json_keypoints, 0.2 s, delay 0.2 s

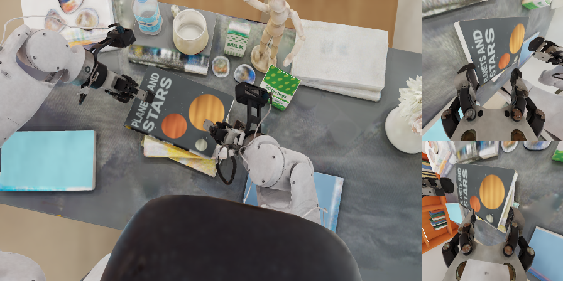R 361 21 105, 39 52 -76, 5 -83 -55, 71. L 400 217 109, -3 -67 -74, -20 -72 66, 71. Camera 185 7 1025, 15 3 -99, 19 -98 0
{"right": {"points": [315.0, -41.8, 196.2, 359.0, 59.0, 129.9, 363.6, -17.0, 80.0]}, "left": {"points": [403.7, 297.0, 198.2, 391.2, 183.7, 139.2, 409.2, 249.8, 79.0]}}

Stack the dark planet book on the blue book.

{"right": {"points": [320.7, -33.3, 196.6, 363.1, 68.2, 130.2, 368.0, -8.5, 79.7]}, "left": {"points": [409.8, 305.5, 199.2, 396.7, 192.3, 140.0, 415.9, 258.3, 80.0]}}
